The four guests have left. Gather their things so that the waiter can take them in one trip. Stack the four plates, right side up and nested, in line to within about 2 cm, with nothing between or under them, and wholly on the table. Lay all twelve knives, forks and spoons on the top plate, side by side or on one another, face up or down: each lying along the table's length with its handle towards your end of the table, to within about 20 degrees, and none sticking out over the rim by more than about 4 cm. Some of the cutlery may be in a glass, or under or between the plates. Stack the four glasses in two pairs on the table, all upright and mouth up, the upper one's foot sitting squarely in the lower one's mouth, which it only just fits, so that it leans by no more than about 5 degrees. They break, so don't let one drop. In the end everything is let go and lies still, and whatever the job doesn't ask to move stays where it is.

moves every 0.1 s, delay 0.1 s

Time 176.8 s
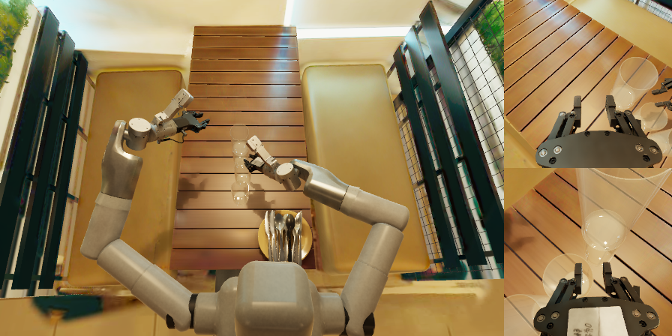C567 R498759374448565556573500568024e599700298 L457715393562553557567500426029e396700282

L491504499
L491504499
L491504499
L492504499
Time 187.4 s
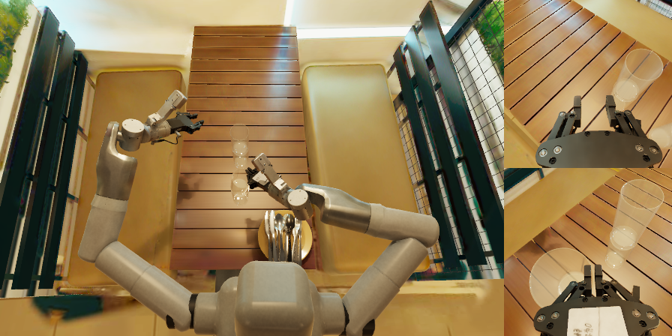C567 R497731350441550563573500568004e613692287 L453716392562554557568500426029e395700280

R503502496
R502502496
R499501500498500498497
R497501504497500496497
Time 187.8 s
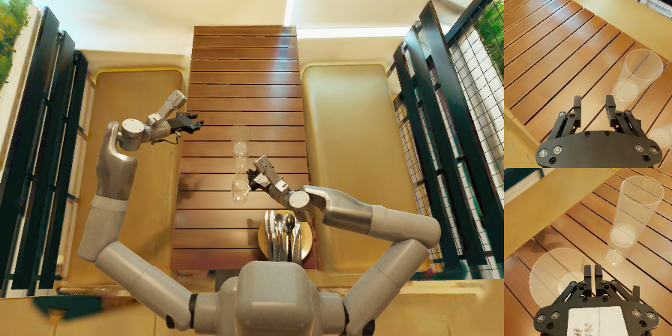C567 R498733349442552562573500568004e613691287 L453716392562554557568500426029e395700280

R495498506498500497497
R495498506497500497497
R495499505496500496497
R495497505498500497497
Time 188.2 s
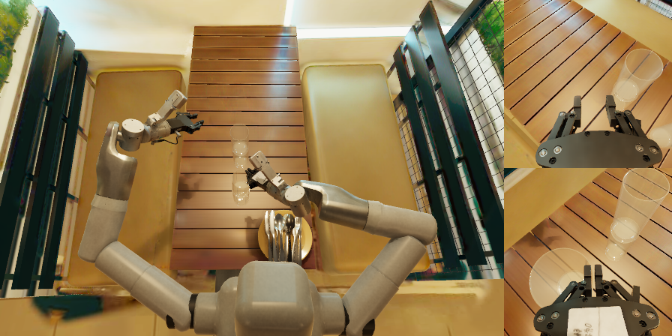C567 R497734351444558559573500568004e609689289 L453716392562554557568500426029e395700280

R495498506498500497497
R495500506497500497497
R495499505497500497497
R496500504498500498497
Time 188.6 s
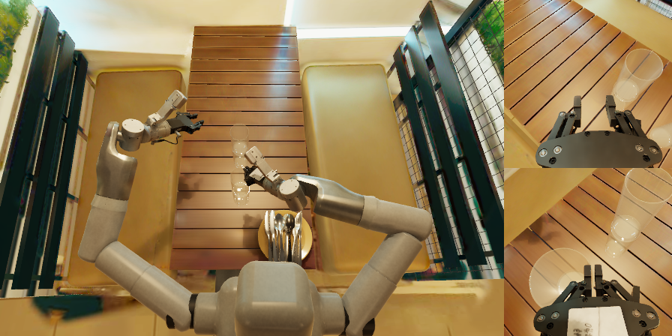C567 R495734353447563557573500568004e606688291 L453716392562554557568500426029e395700280

R496501505499500498497
R497503503
R498504501
R499505500
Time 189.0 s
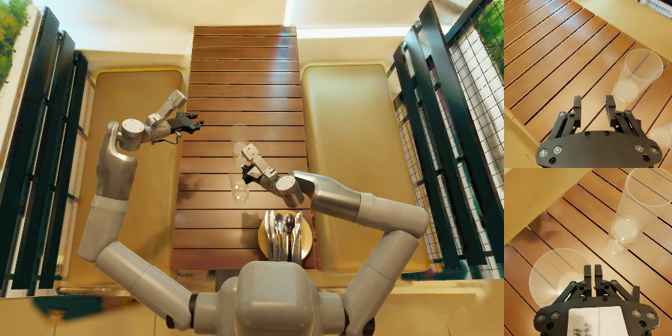C567 R494734354448564556573500568004e604687292 L453716392562554557568500426029e395700280

R500500500
R500500500500500500497
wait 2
R500501500500500500517
R500500500500500500517
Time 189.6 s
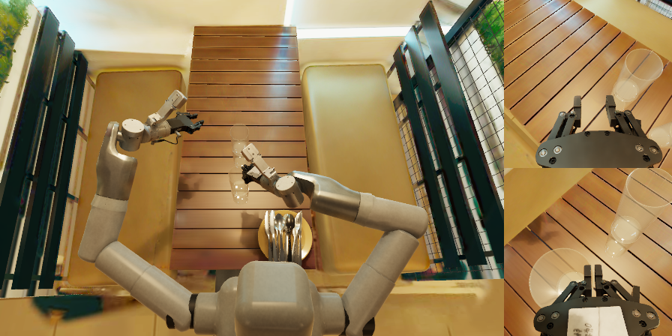C567 R494734354448563557573499568006e604687293 L453716392562554557568500426029e395700280

R500501499500500500524
R500501499499500500514
R500501499499500499507
R501500499
